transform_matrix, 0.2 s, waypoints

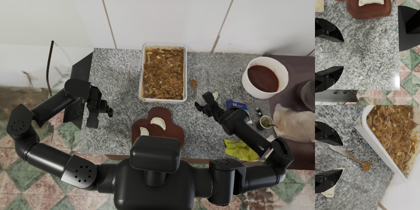R 498 -258 56, 65 27 -71, 54 -82 18, 60. L 352 301 147, 0 1 -100, 2 100 1, 61. Camera -40 -5 1356, 36 1 -93, 4 -100 1
right matrix: 0.535 0.543 0.648 0.498 0.504 -0.820 0.271 -0.258 0.679 0.181 -0.712 0.056; gripper: 0.060
left matrix: -1.000 0.022 0.002 0.352 0.022 1.000 0.006 0.301 -0.002 0.006 -1.000 0.147; gripper: 0.061

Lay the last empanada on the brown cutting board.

right matrix: 0.496 0.646 0.581 0.507 0.622 -0.731 0.282 -0.270 0.606 0.221 -0.764 0.060; gripper: 0.064
left gripper: 0.062
